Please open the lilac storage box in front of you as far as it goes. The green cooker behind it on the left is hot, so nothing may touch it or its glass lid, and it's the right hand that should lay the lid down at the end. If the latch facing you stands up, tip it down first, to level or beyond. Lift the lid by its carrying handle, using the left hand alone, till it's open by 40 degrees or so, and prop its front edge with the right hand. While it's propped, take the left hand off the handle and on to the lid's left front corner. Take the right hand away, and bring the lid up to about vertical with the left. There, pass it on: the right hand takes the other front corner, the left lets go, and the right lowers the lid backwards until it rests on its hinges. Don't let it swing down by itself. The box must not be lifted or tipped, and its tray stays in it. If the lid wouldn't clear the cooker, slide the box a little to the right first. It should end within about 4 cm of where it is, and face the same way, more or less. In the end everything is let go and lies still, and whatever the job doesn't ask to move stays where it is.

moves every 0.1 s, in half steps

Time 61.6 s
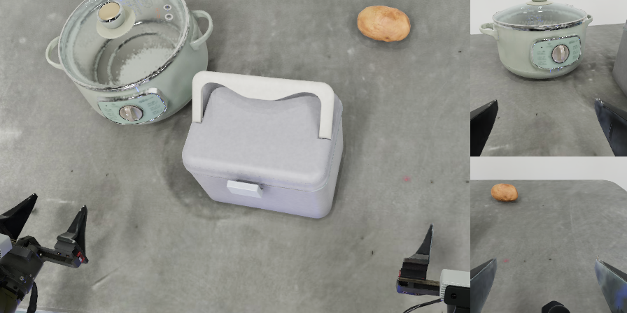C561 R535678303517526595598502482088 L392676325527526593596500472088

R482490505498494500460 L508490503498502498460
R465478509496486501460 L515480504495502497460
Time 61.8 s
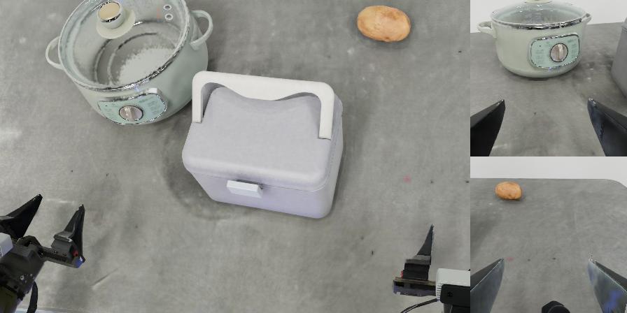C561 R532678304514528595599501486066 L393676325528527592596500471065

R430454520492474499460 L539450517493506495467
R401436531488464500460 L557430528489508494486
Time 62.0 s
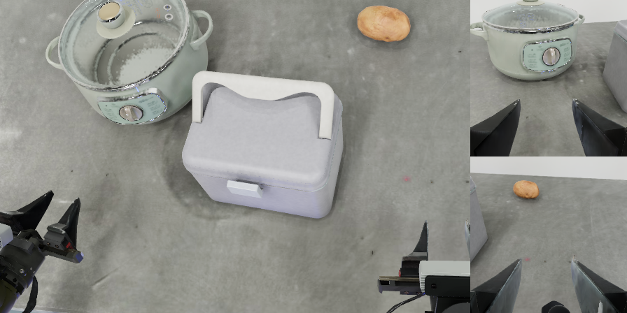C561 R524673306503532595600500497036 L398672327532531590595497468045

R380430538490460499460 L579420543489508492495
R377436540490462499472 L590426551486508490500
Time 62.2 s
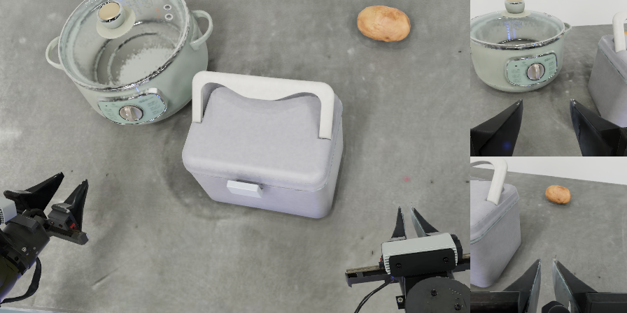C561 R512667309489536593599500511005 L406664330536534587593494464042

R372450537490464497491 L601442552487508492500
R372458535492464497500 L605452551489508492500
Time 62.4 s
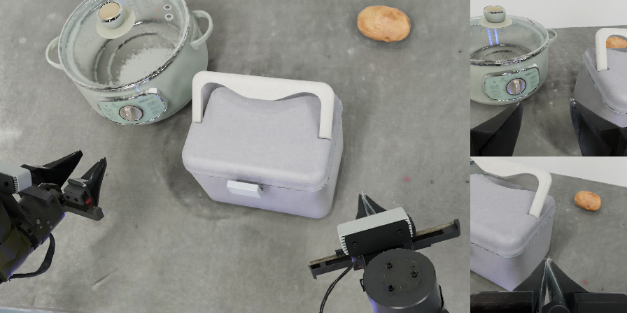C561 R499663312478540589597499525000 L415659335539538584592490461042

R373470529492466497500 L608468547487508494500
R370478525492468499500 L608474547487506494500
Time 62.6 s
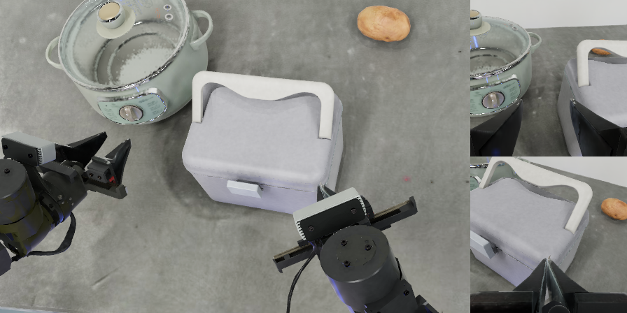C561 R487661315469544584593498536000 L426656340543541581590486459042

R382486519494472499500 L599486538489506494500
R395494513494474501500 L588494532489506494500
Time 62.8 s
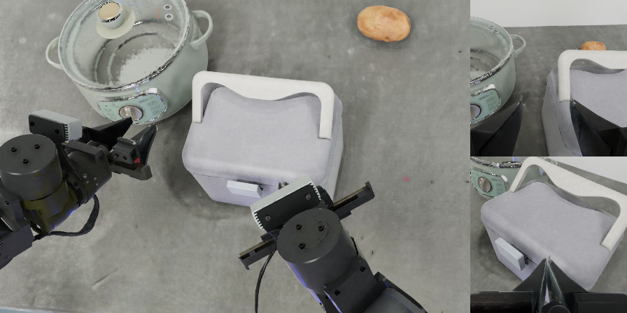C561 R476660317462547580590498544000 L435655343545543578589483458042

R428496508496482501500 L562498521493504495500
R453496507496488503500 L542498514495502497500
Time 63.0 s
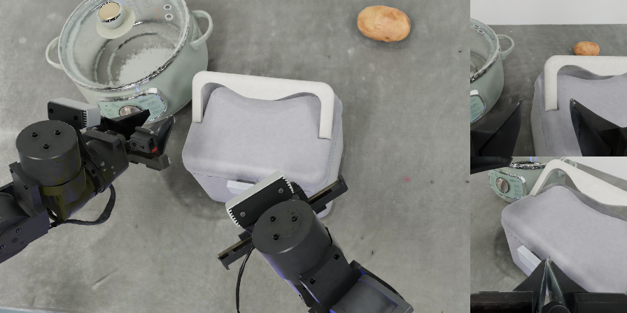C561 R470660317457548576587499550000 L440655345547544576588481457042

R479496505 L521500507
R490498503 L511500504
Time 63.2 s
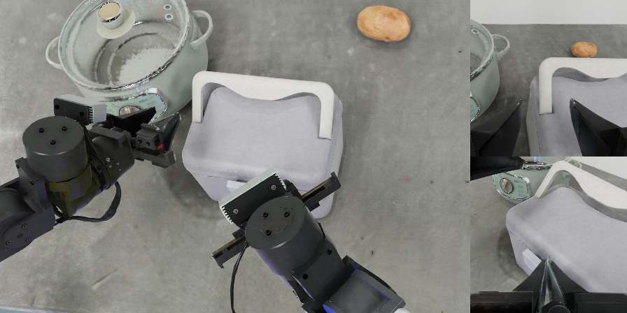C561 R469660317456549576586499551000 L441655345547545576588480457042

R496498503 L505500503
R496498503 L505500503
R496498503 L504500501
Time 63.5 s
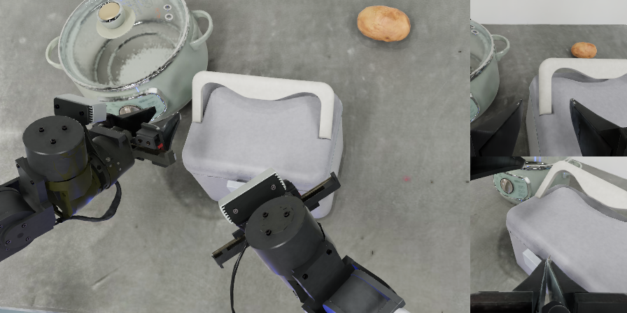C561 R468660317456549576586499551000 L441655345547545576588480457042

R496498503 L504502501
R498496500
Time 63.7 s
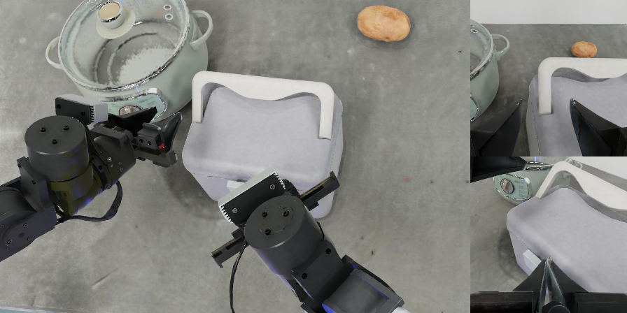C561 R468660318456548576586499551000 L442655346547545576588480457042

R498498500
hold
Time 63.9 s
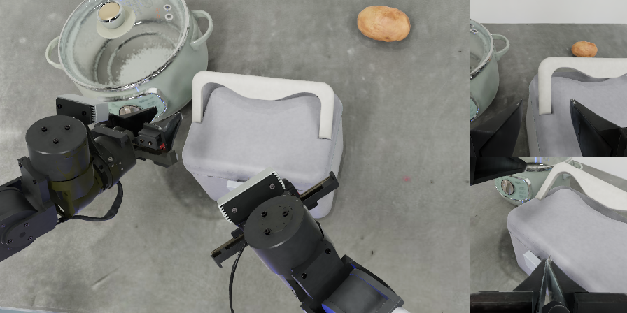C561 R468660318456548576586500551000 L442655346547545576588480457042

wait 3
R495504507 L501504504
R492508513 L503508508504500499500
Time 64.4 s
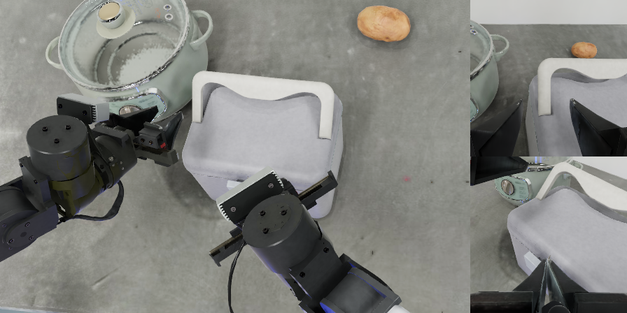C561 R467661318456548575586500551000 L442655346547544576588480457042

R483522525 L509516517508498497500
R479532533 L512524525509496495500
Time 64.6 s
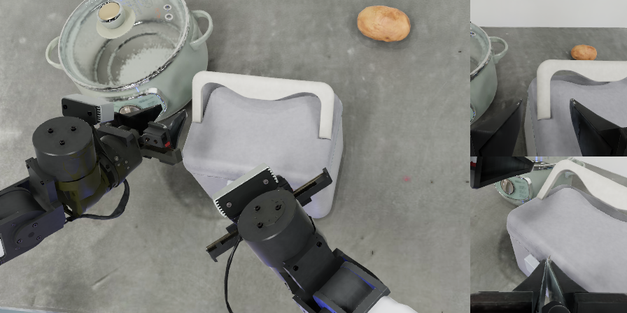C561 R465663321456549575586500551000 L444657348547542577588480457042

R483546523 L512528529509496495500
R493550509 L513524531511496494500
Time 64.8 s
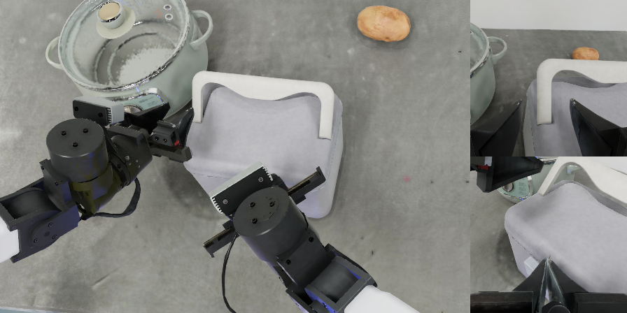C561 R464668322456548575586500551000 L445660350547539579588479458042

R497552494 L513520532510498497500
R498554484 L515516534506498497500
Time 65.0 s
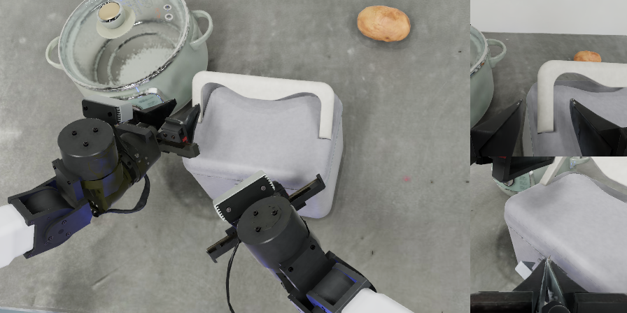C561 R463673321455548575586500551000 L447662353547537580588479458042

R497552482 L513512532
R500548488 L515510530
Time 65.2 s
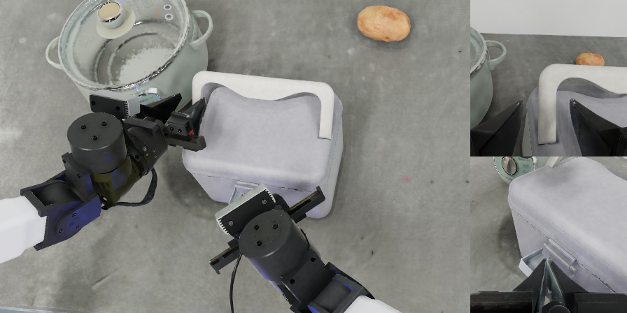C561 R463678320455549575586500552000 L448664356546536581589479459042

R501536494 L512508525
R502526498 L511508521
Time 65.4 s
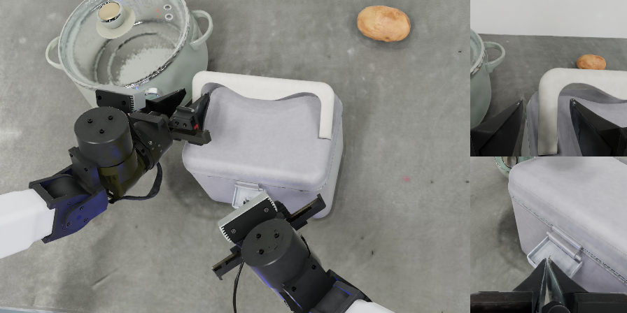C561 R463681319455548575586500552000 L449664359546536581589479459042

R504512501 L508506513502502502460
R504506501 L505504507502502502460
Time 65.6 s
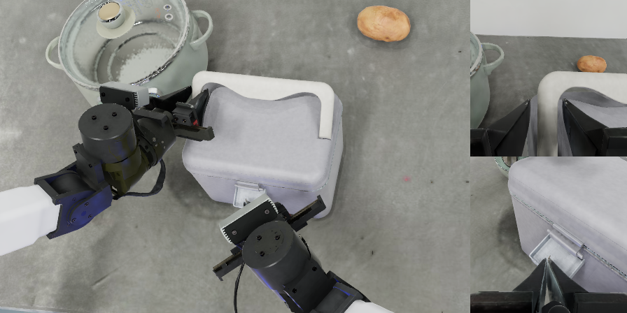C561 R463681319455548575586500552000 L450665360546536581589479458024

R508490499502502500500 L501502504500502502472
R512478496504502499500 L499502504500500500481
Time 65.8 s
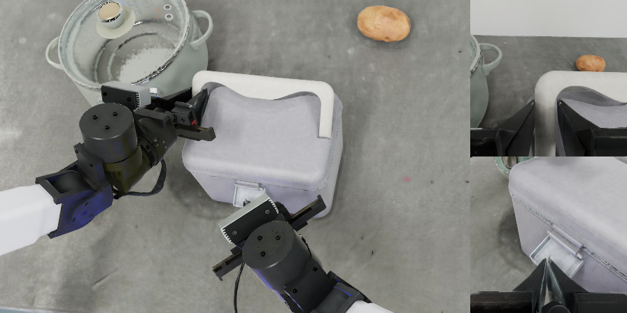C561 R463680319454547576586501551000 L450665360547536581588480458019

R531452487510502503500 L498502502500500500482
R545436477517502506500 L498502502500500500482
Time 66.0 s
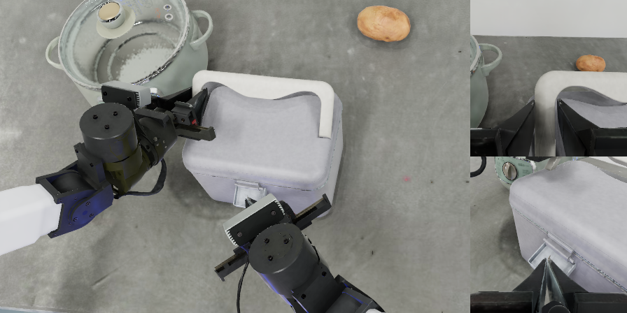C561 R465674317453542578586501551000 L450665360547536581588480458019

R564436470522502509500
R574446465524500511500
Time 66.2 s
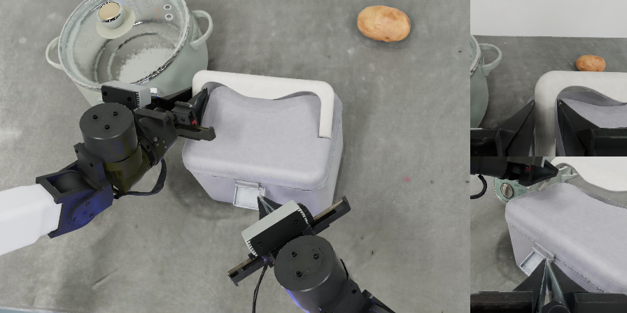C561 R472667315453533582587501550000 L450665360547535581588480458019

R560466471519500507500
R540480480513498504500
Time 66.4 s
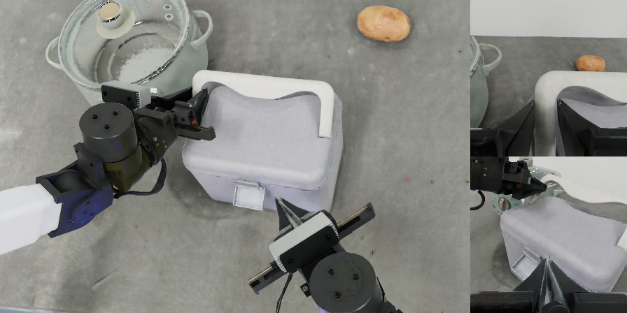C561 R477663312452526584587501550000 L450665360547535581588480458019

R521496491
R507504495
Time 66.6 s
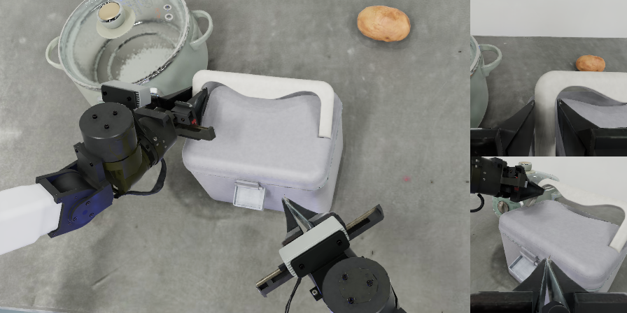C561 R479662312451524584586501550000 L450665360547535581588480458019

R502506498
R502506498
R502506498
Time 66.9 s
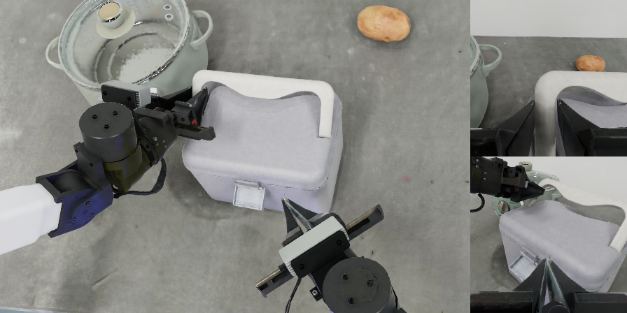C561 R479662311451524584586501550000 L450665360547535581588480458019

R502508498
R502506500
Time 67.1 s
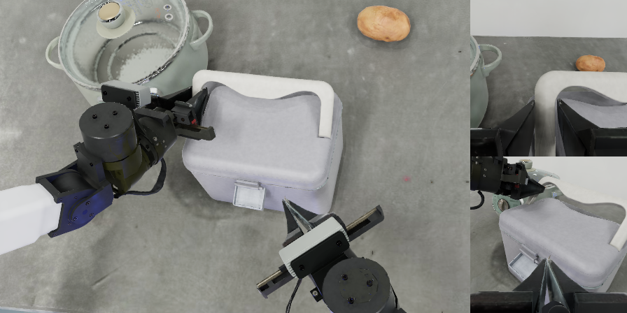C561 R479663311451525584586500550000 L450665360547535581588480458019

hold
hold
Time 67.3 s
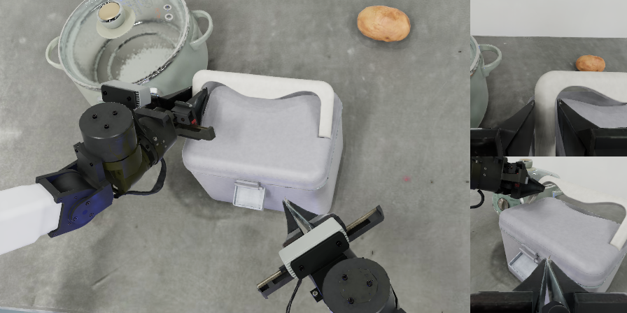C561 R479663311451525584586500551000 L450665360547535581588480458019

hold
L498498502494500501490
L499494504488500504490
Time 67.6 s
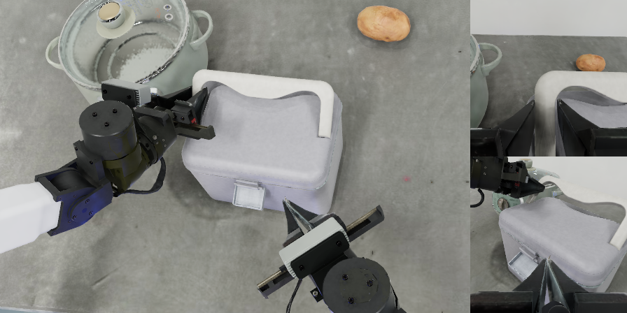C561 R479663311451525584586500551000 L450665360547538580588479458019

L501488510475500508490
L504480514467500509490
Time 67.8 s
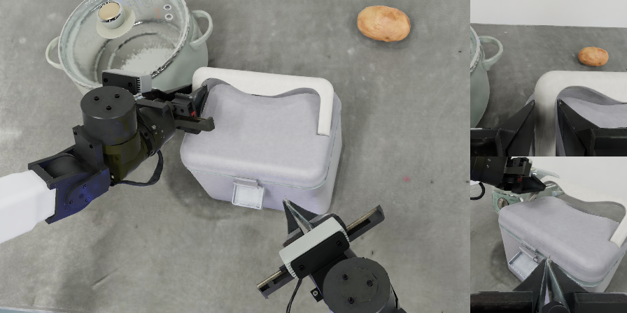C561 R479663311451525584586500550000 L450664362546546576589478460019

L506480515461500510490
L506484515457500510490
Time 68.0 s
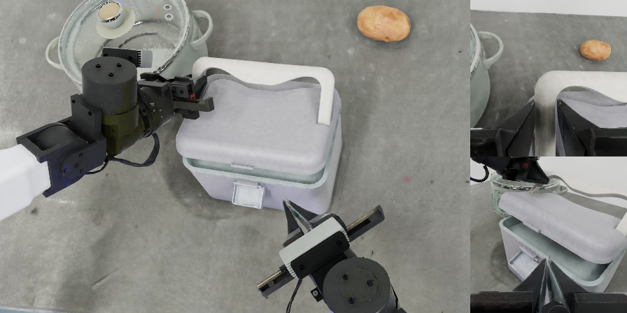C561 R479663311451525584586500550000 L451662364544557570590476463019

R499500510504500501500 L506490513455500511490
R497500523507500503500 L506490513455500511490
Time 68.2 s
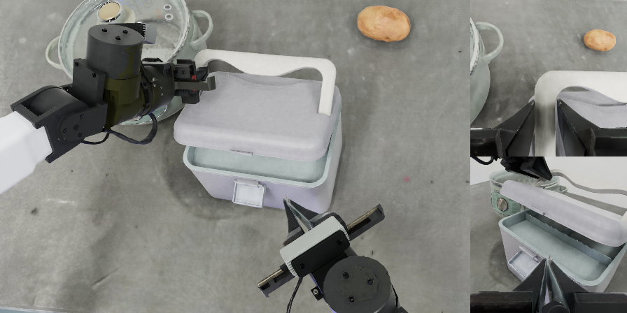C561 R479664313451525584586500550000 L452661366541568561591475467019

R495494549513500508500 L506496511455502511490
R492488570520500513500 L506496511455502511490
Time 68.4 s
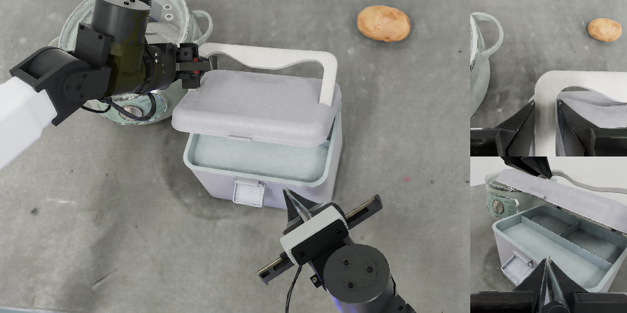C561 R479665318452522585587500550000 L452661369538577551592474470019

R489480578524500515500 L505498509459502510490
R488468581527498516500 L503500506463500509490
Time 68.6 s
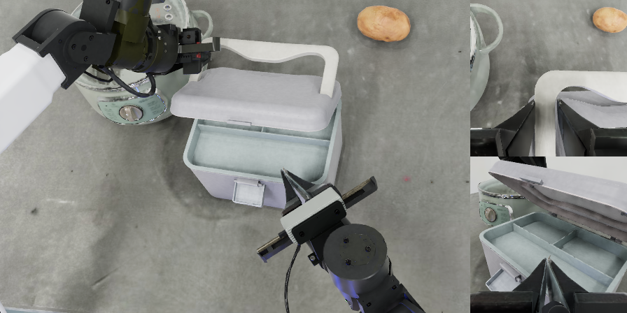C561 R478665325451516586587500550000 L453660371536584541593473474019

R487456575526498514500 L502502500473500506490
R488454567522498511500 L501502494482500505490
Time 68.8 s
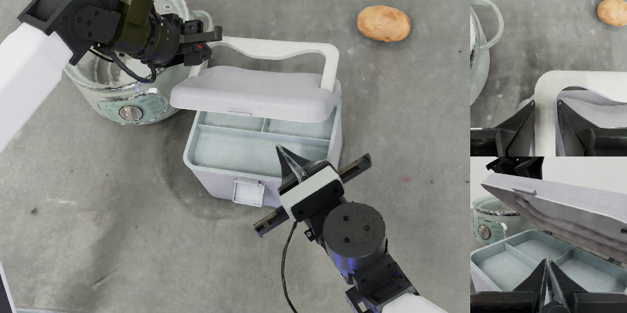C561 R477662333450508586587500550000 L453661371534587535593473476019

R489454550515498508500 L503500492490502501490
R493462535509500505500 L503500493
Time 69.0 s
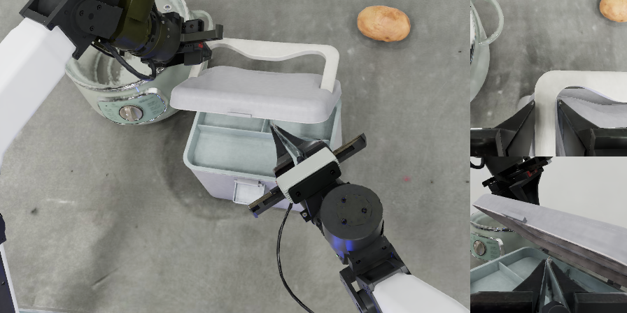C561 R476657337450502587587500550000 L453661371533588533594473477019

R495476519 L503498493
R496490511 L503496495
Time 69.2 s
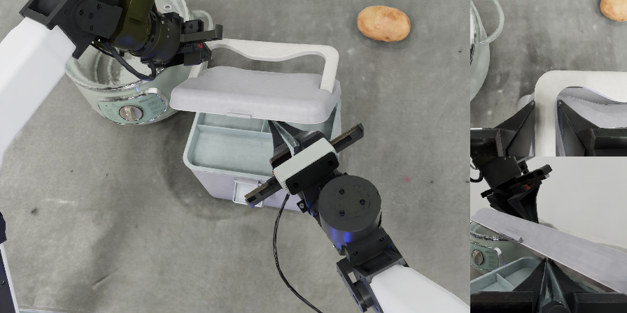C561 R475655339450501587587500550000 L452661371533588533594473477019

R499500504 L503496495
L503498495
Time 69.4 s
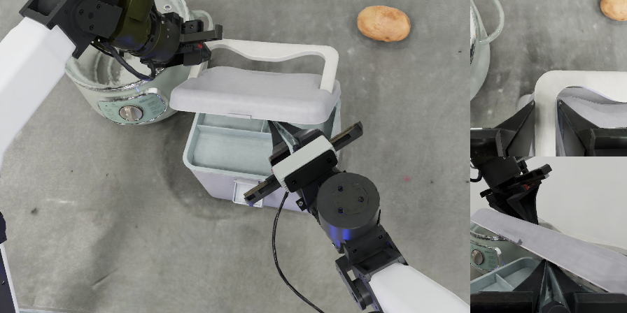C561 R475655339450501587587500550000 L452661371533589532594473477019

L504498497
L504498497
